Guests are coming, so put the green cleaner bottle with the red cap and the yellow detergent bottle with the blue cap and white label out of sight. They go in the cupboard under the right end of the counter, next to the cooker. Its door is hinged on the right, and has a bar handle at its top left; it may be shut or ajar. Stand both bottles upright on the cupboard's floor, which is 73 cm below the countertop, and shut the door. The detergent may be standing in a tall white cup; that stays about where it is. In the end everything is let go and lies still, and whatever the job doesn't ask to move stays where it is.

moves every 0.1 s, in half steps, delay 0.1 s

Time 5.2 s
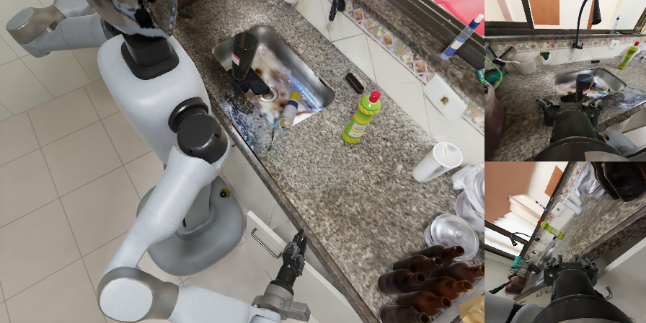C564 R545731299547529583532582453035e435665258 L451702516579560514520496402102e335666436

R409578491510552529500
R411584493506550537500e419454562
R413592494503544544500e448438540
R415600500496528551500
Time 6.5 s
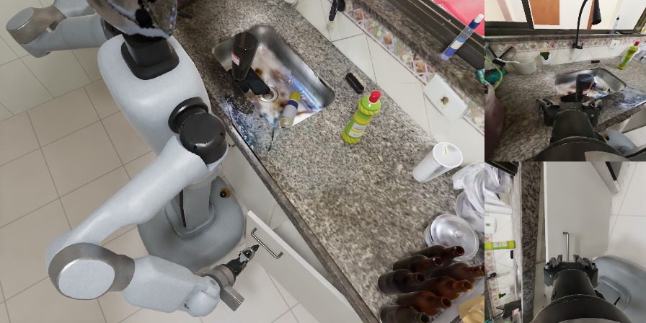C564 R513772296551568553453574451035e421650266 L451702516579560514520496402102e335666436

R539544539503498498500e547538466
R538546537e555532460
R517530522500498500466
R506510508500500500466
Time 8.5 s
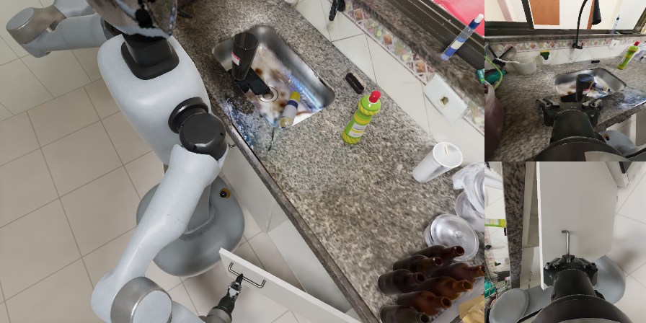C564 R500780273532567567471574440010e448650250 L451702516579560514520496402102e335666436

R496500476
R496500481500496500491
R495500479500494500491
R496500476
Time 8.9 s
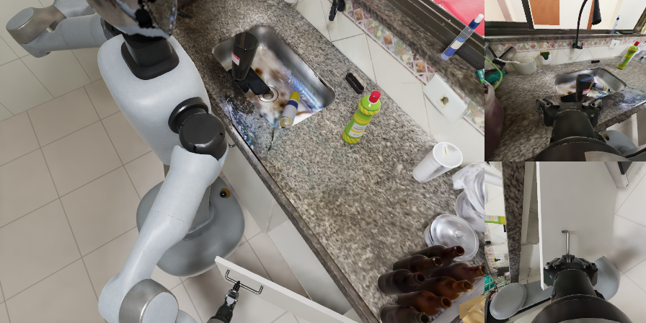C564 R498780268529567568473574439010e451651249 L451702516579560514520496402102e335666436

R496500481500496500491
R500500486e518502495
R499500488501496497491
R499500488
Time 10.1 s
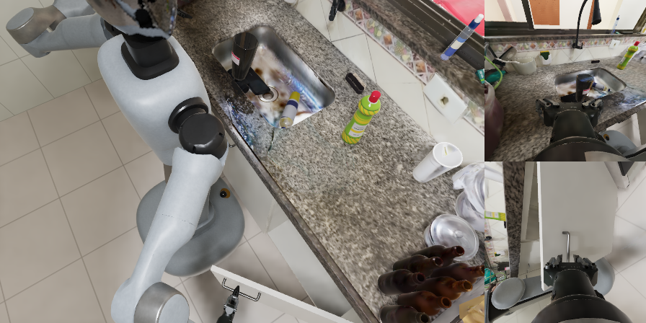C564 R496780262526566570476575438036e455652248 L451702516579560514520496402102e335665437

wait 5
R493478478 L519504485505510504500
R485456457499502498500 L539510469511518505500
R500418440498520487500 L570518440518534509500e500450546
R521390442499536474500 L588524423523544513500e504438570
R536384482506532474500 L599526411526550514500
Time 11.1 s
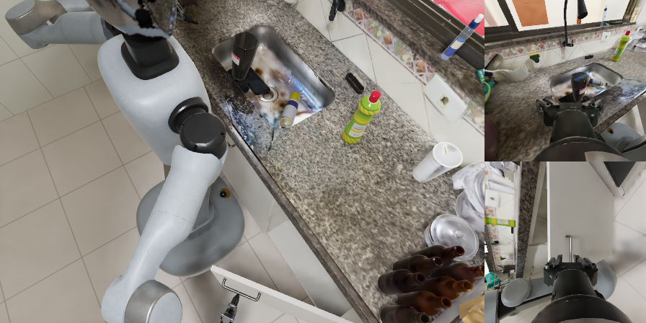C564 R497768254537564568476577441036e452646249 L460704509578563507503507400102e336661444

R559388525514522474500e424464535 L600526412526550514500
R577402566522508475500e443490527 L599526411526552514500
R577414585525498476500 L599526411526552514500
R579426598525488480500 L596528413526550514500
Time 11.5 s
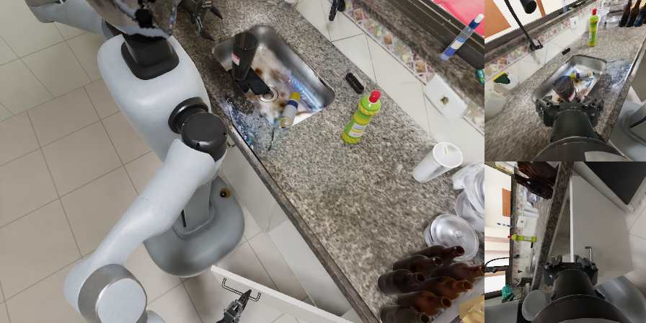C564 R508748260556548568483586452036e439640254 L481709493571570493466525409102e344654467

R577432602526486482500 L596530413526550514500
R578436607528484484500e507528495 L595534416526548514500
R577438610528482484500e510536493 L595538419525546512500
R577438610526482482500 L590554429523544513500
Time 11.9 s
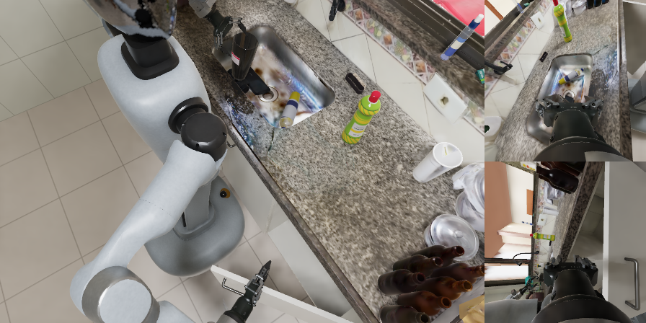C564 R523735280553528580497595468036e441643253 L502716475560579485435537434102e367649494

R575440611528480484500 L584570443523540513500
R574442612528480484500 L581584455526538514490
R574442612528478484500 L578592461527538515490
R571442611525478483500e587532475 L576598465528538517493e695470520
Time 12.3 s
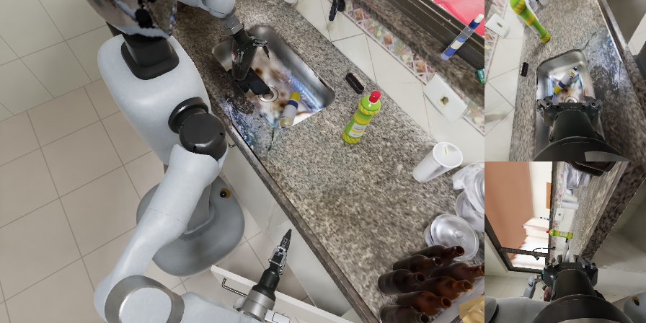C564 R539723302544506590511599487036e449651250 L520730463547587485415540465097e403646510

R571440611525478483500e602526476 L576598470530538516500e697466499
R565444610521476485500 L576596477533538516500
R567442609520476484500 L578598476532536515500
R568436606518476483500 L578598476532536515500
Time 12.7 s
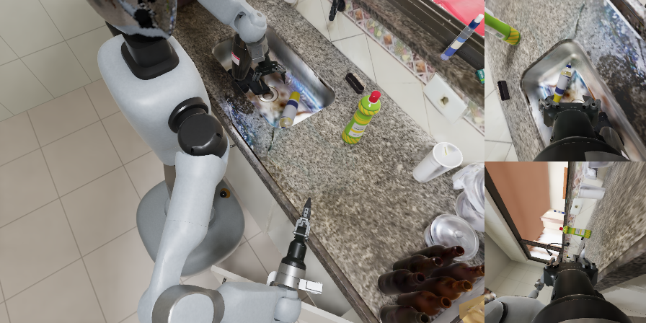C564 R553712324529487595523597506036e469658246 L536750455534594493406534500092e443642508

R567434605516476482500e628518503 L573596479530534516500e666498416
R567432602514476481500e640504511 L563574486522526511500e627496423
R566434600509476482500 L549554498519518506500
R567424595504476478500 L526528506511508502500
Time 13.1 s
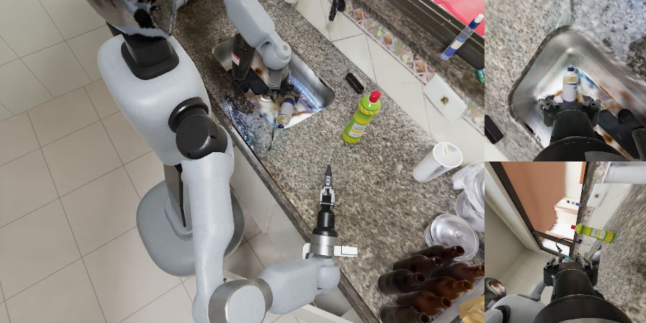C564 R567698345510474596533592522036e494662248 L549767449525597504406523527092e472642495

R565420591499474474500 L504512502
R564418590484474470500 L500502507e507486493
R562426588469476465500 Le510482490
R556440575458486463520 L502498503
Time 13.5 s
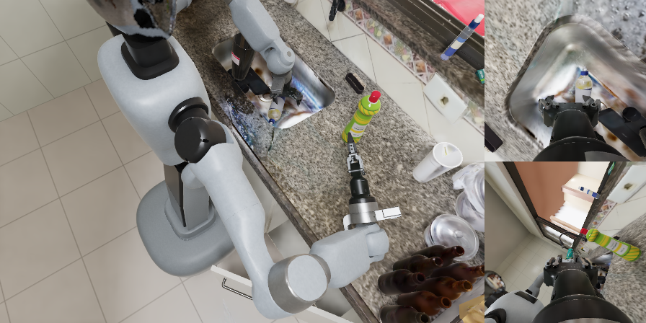C564 R580683363488480597545586523036e520651255 L550769449524597506407521530092e477642491

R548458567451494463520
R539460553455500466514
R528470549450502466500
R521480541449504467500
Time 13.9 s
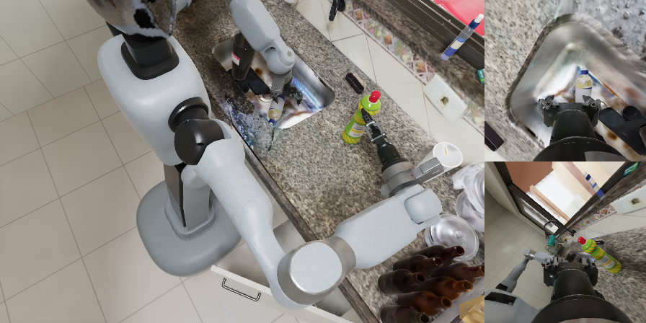C564 R590677376485520597564576494055e526642259 L551769450524597506407521530092e477641490

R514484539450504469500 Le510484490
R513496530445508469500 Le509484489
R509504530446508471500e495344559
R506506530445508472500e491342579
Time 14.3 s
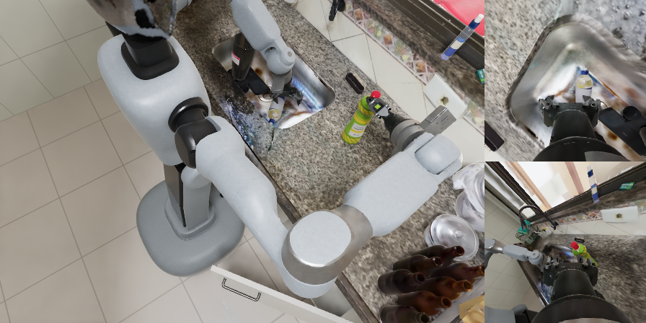C564 R595676383499557582578552465055e527619266 L551769449524597506407521530092e478639490

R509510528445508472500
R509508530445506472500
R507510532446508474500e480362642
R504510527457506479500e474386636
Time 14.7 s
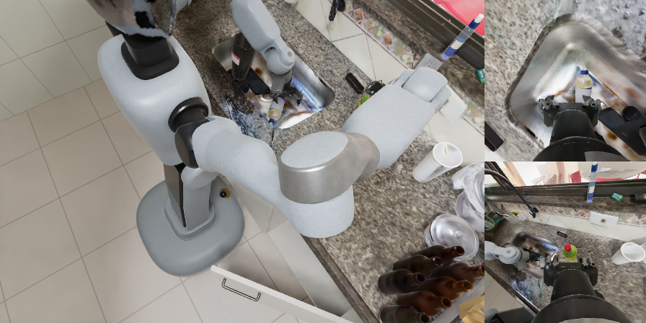C564 R599676388519582554581518444055e524592284 L551769450524597506407521530092e478639489

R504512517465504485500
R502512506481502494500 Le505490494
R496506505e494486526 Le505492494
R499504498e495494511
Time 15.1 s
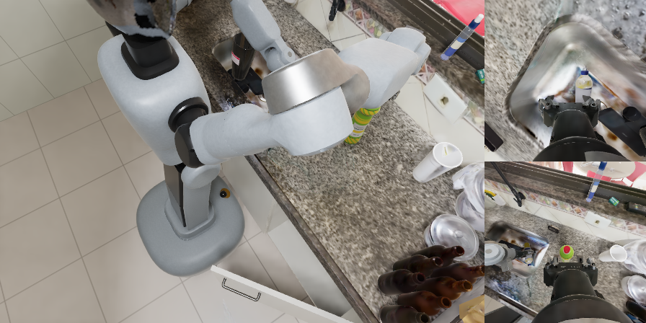C564 R600677391528588537580499441055e521577302 L551769449524597506407521530092e478638489

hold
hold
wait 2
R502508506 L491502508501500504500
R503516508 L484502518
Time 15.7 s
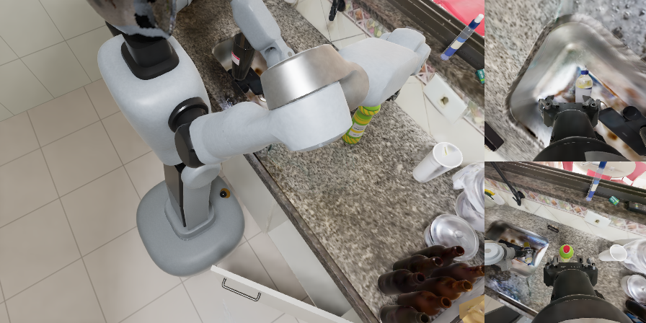C564 R600678391528588537580499441055e520576304 L550769450523597506407520530092e478638489

R506520508e495482542 L484502526501498504500
R506520508e489476556 L480502524502500506500
R506518501 L484502516
R504520499501500502500 L486504519502500503500
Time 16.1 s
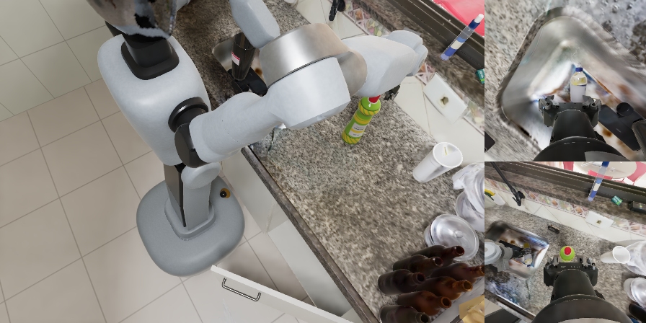C564 R601681393528588537581499441055e520574311 L547770454520598507406517530092e477637490

R505518504e494486545 L482508520502500506500
R506520505e492482559 L481510522502500506500
R508520502 L484508526
R507522503 L482510527503500505500
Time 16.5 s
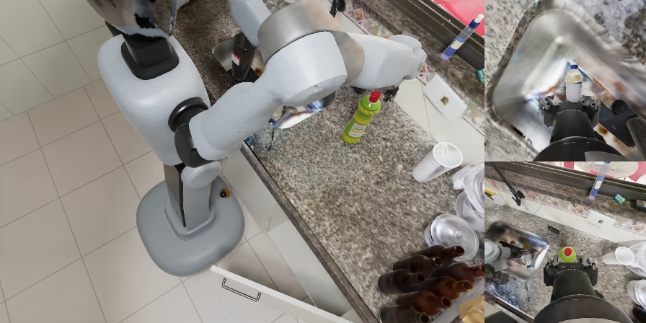C564 R602684395528588539581500441055e519572318 L543771458516598508406513530092e476637491

R506520505e504498534 L481510522502500506500
R503514505e498494536 L490506514
R503514501 L497512509
R504516502 L501520504
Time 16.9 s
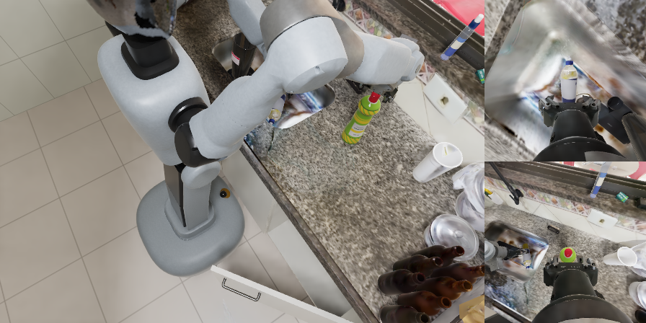C564 R603687396528588539581500441055e520571323 L541773461514599509405511530092e475637492

R503516505 L501526504
R505514504 L501524504
R503512505 L502520503e512506489
R503512505 L501518502e512504489
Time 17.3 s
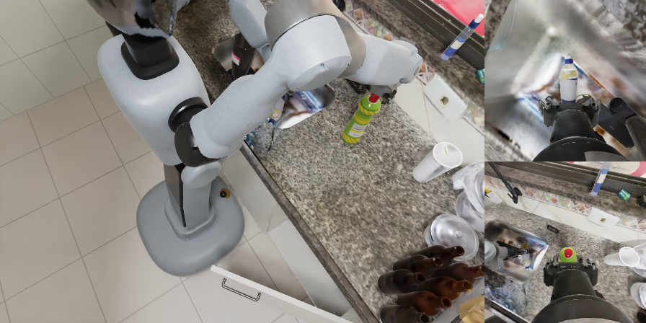C564 R603689397528588538581500441055e522572324 L541777462514599509405511530092e476640491

R503510505 L501514504
R502508503 L501512504
R501504502 L500512500
L502512499
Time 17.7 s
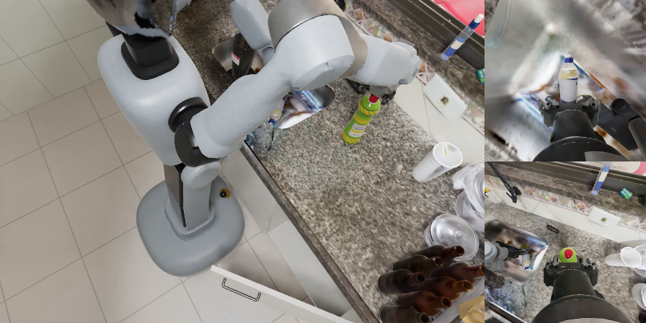C564 R604691398528588538581500441055e523573325 L541780463514599509405511530092e477641490

L500512500
L501512502
Re498498511 L501512502
Re497498509 L501510502
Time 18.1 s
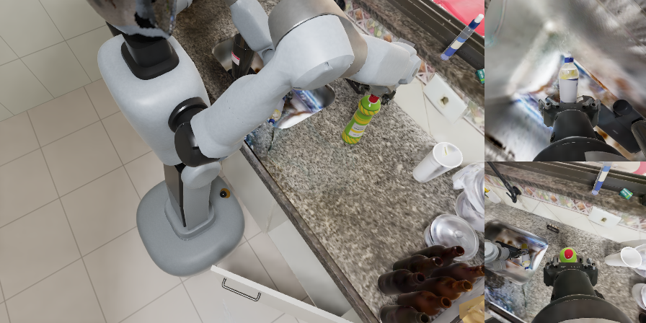C564 R604691398528588538581500441055e523573325 L542782463514599509405511530092e478642490

L501510502e510502490
L502512499e512502489
L501510502
L502510503
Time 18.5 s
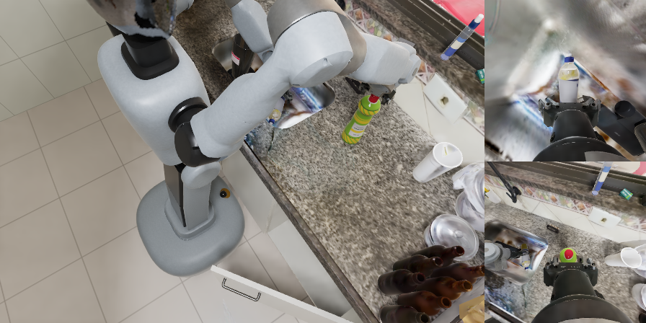C564 R604691398528588538581500441055e523572326 L542784463514599509405511530092e479643489

L500512500
L500512500
L500508500
R501500502500500500460 L500504500501500502460
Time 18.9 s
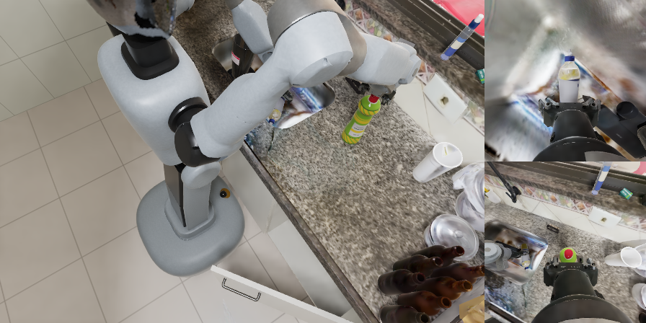C564 R604691398528588538581500441055e523572326 L542786463514599509405511530092e480644488

R501500502500500500460 L500500500501502502460
R500500500500500500460 L499500498500500500460
R500500500500500500474 L498502501500500500460
R500500500500500500474 L500500500500500500460
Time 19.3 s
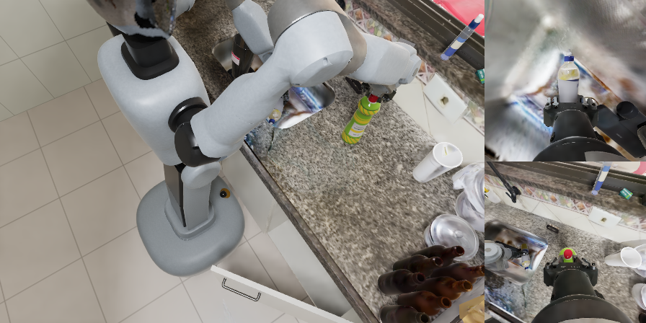C564 R604691398528588538581500441027e523572326 L542786463513599509405510530054e480644488

R500500500500500500474 L500500500500500500460
L500500500500500500460
L500500500500500500460
hold
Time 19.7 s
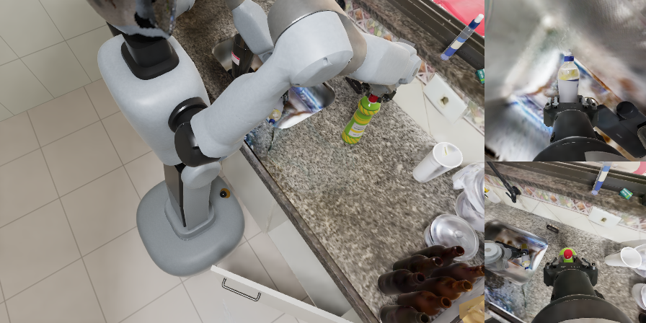C564 R604691398528588538581500441027e523572326 L542786463513599509405510530052e480644488

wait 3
R499468498 L500470500
R497436499 L500440500
R468424474502488499490 L506396498
R431434445500474500490 L509370492495500496490
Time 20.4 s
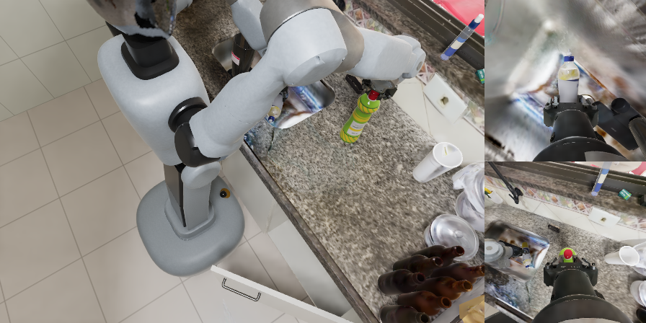C564 R601685396525589538582501443027e519571324 L541779464512599509405509530052e477639490

R401462422499470506490 L510366472474494491490
R395476421500468507490 L507374457458490488490
R393482421502468506490e421492433 L507384439449486486490
R394482422502468506490e416494444 L512388422445484487490e407510551
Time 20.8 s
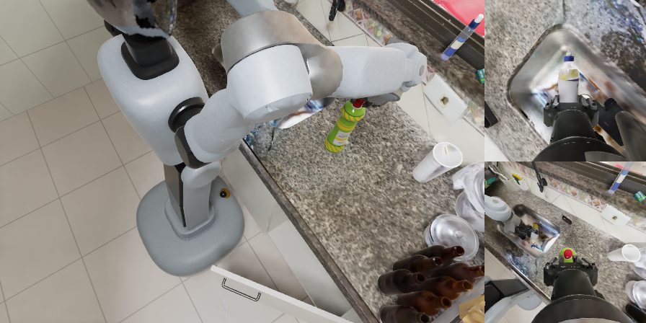C564 R582678381513590541593504463027e505568307 L542754458518598489404520520052e463627498

R393482418499468506490 L515392408443482491490e422524541
R394482420499468506490 L515394408442482493490
R394484422501466504490 L516394402442482493490
R394486422501466504490 L517396404442480493490
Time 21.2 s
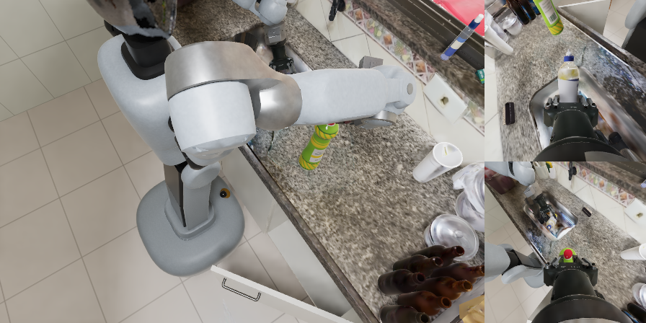C564 R559675364498591541599508487027e489569295 L544732440527584454404528496052e448631506

R394490422500468507490 L523408395442482493490
R394494422500468507490e428542433 L527420390443482495490
R395506424501470509490e433544437 L529442390443482498490
R394516430501470509490 L533458393442482501490
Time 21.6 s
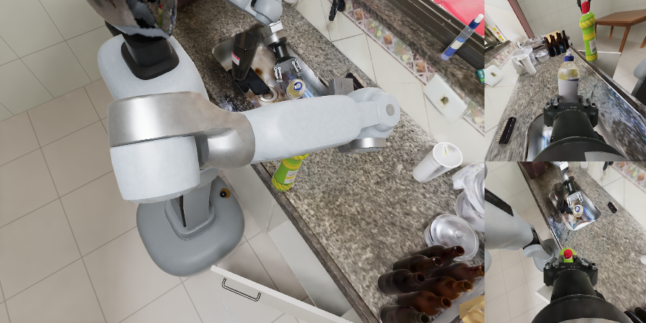C564 R537674346482591537598514512027e475575284 L549715419539558428408524470052e443640508

R415560442500480510490 L533474395443482502490
R437598461498488508490 L534474397444480499490
R446622474500492507490 L530476419454484500490e544534482
R452626479502496506490 L519480432464490500490e548512482
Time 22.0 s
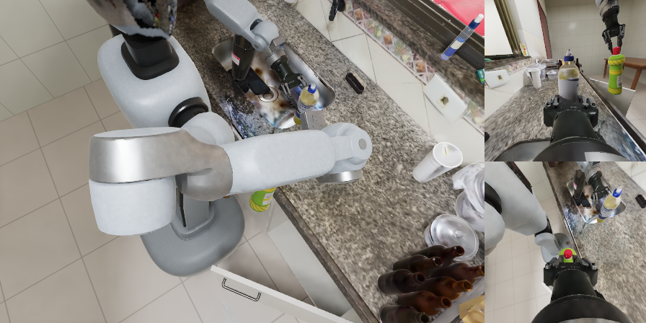C564 R522689335473591533595519525027e470580277 L556711399550527418414506450052e448653507

R455628484502496506490 L511486466484496498490
R457628486 L504494492
R459630487 L503490501e517468496
R460630488502498503490 L504490499e522458493
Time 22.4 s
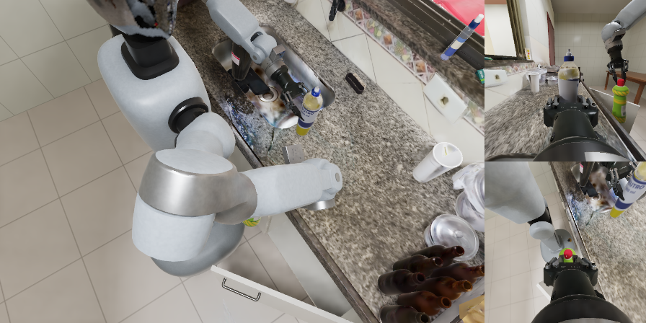C564 R515716330472591532594519527027e483586271 L558710393552519417415500447052e454654505

R463630489 L503488498
R464630490502504503490 L502490499
R475632485500510500490 L502492499e517466493
R480634485499512498490e592594476 L501496497e524458489
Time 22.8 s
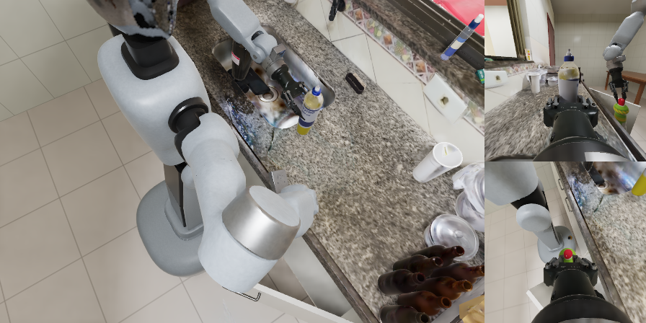C564 R510743327473591533595518526027e503599264 L558709393552518417415500447052e456649504

R487634485501516497490e583602480
R490636482499520496490
R504636481500528493490
R512636482500534490490 Le518468490
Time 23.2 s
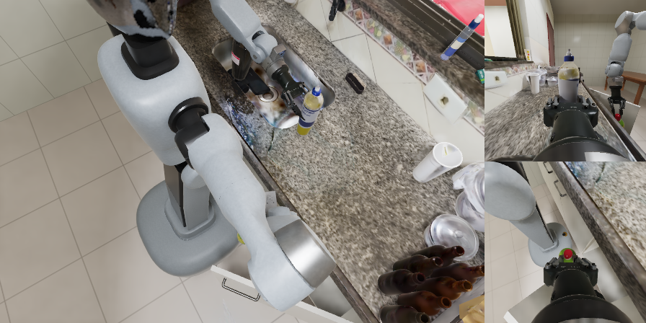C564 R510770325483592536598513513027e517620259 L558709393552518417415501447052e458646503

R525634483500546486490 Le518468490
R532630483500552486490
R538626484501554487490
R546626483501556487490
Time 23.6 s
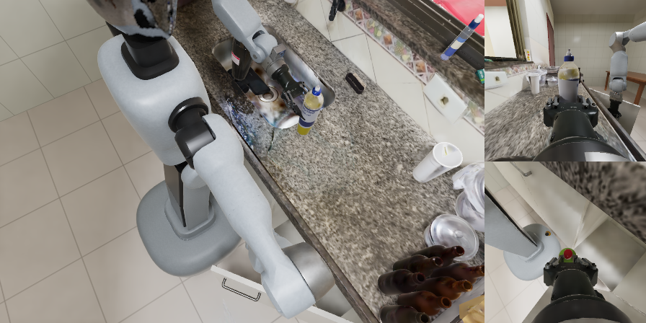C564 R517797322506592539598503478027e523645257 L558708392552518417415501447052e460642502

R558624482499558488490
R565620482500558490490
R575614483503558493490e463618513
R581612484504558495490e452614515 Le508486494
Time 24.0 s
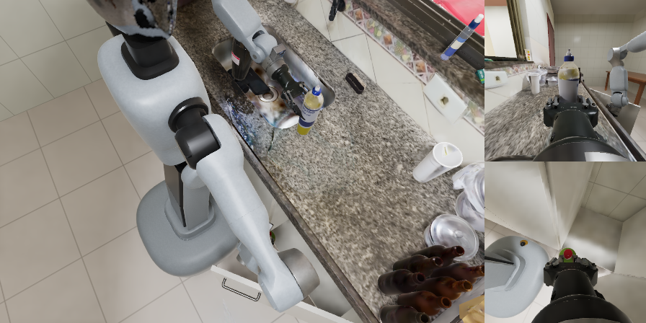C564 R529822318528591532579497439027e521670260 L558709393552518417415501447052e460642502

R587606479504560495490 Le508486494
R590604480504560495490
R597600482505560497490
R601600485505558497490
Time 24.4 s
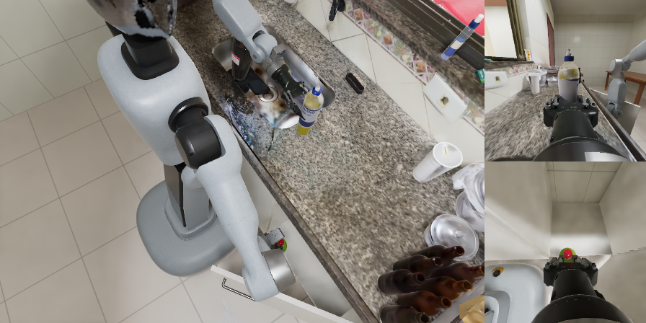C564 R545844314540590519545498411027e513692266 L558709393552518417415501447052e461640502

R591582496504542495490e467592561
R578566505502528496490e474576561
R566554515501516497490
R562546523499506498490
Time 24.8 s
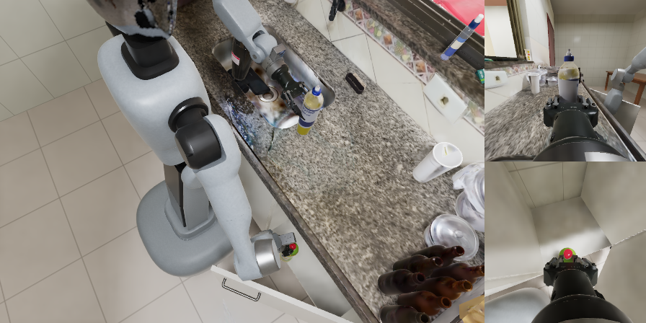C564 R560860314545589510520501402027e508709278 L558709393552518417415501447052e461640502

R561538529
R557536527
R537528516
R521520505
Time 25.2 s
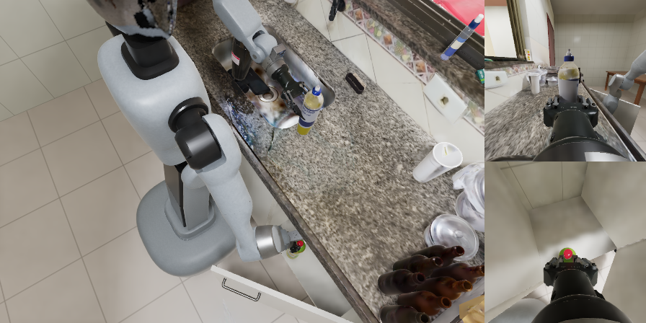C564 R570868319546589509518501402027e509718289 L558709393552518417415501447052e461640501

R509518499
R506516501
R505508504
R507500503
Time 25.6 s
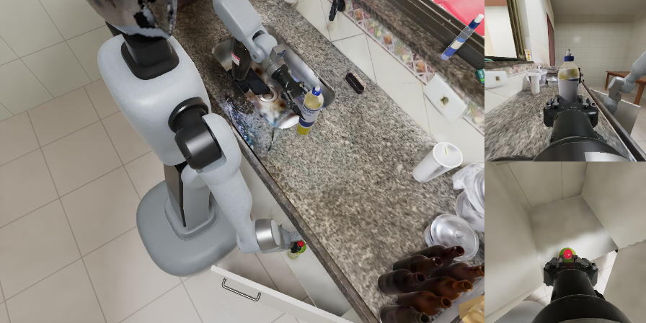C564 R571872319545589509518500402027e509721295 L558709393552518417415501447052e461640501

R509498503
R508498504
R508496504
R506496505
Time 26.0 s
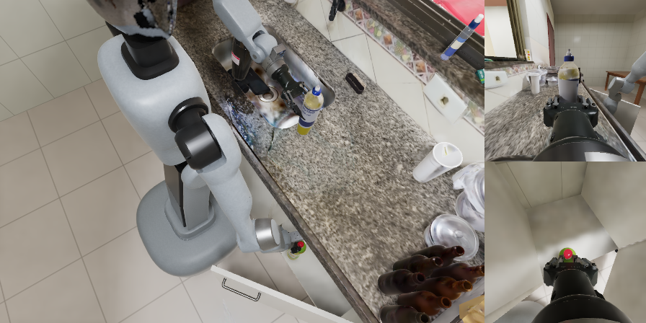C564 R571872319545589508518500402027e509721295 L558709393552518417415501447052e461640501

R506498505
R506498501
hold
hold
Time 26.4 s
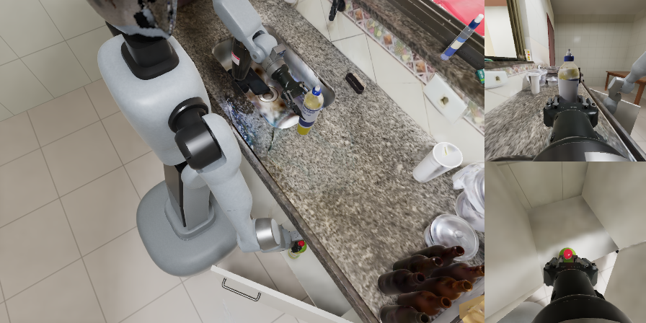C564 R572872319546588509518500402027e509721296 L558709393552518417415501447052e461640501

hold
R500500500500500500526
R500500500500500500526
R500500500500500500522
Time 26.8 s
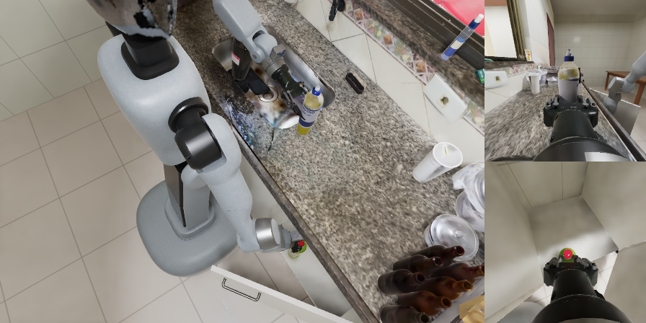C564 R572872319546588509518500402037e509721296 L558709393552518417415501447052e461640501

R497502499500500500507
hold
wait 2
R483474497
R469448494
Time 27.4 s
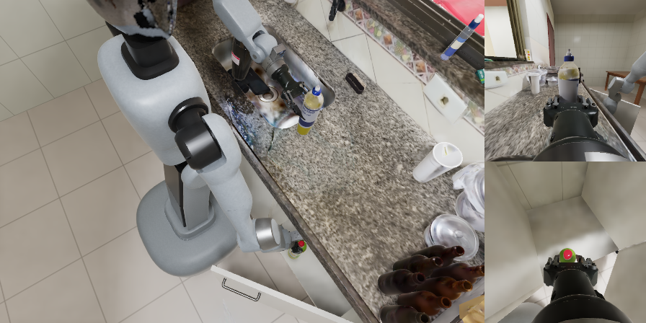C564 R572871319546588508518500402051e509720293 L558709393552518417415501447052e461640501

R455424494502498499500
R447412500506494498500
R432398500509486496500
R427386492508482494500e484404402
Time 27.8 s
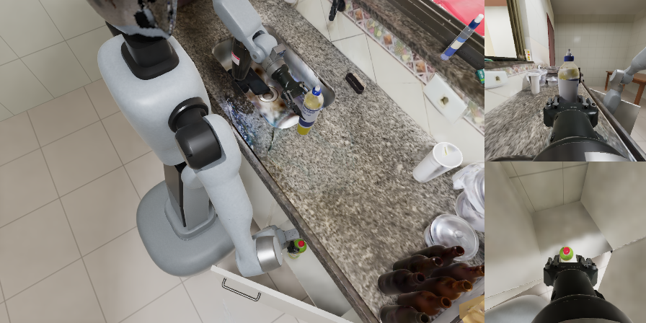C564 R565855317549587511521501402051e509707276 L558709393552518417415501447052e461640501

R420384489508480494500e485398411
R424380491511482495500
R429378492508482497500
R432376493506480501500
